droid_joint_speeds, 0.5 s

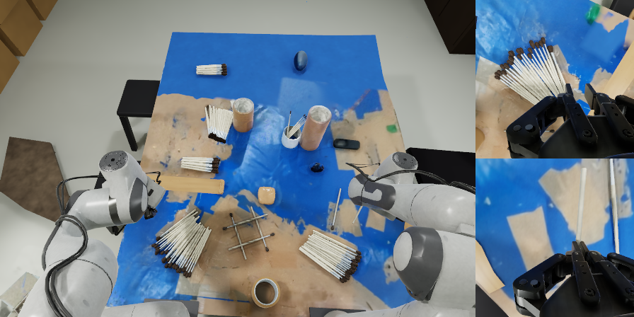R joints -5 9 -10 -142 -3 150 18, 458 -430 79, -1 -4 -100, 53 85 -4, 6. L joints 9 -28 2 -158 0 129 79, 353 368 208, 0 -1 -100, 93 36 0, 25. Camera 43 51 1140, 49 3 -87, 5 -100 0

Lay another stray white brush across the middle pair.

[0.11, -0.11, 0.10, -0.15, -0.06, 0.03, 0.03, 1.00, 0.00, 0.00, 0.00, 0.00, 0.00, 0.00, 0.00, 0.72]
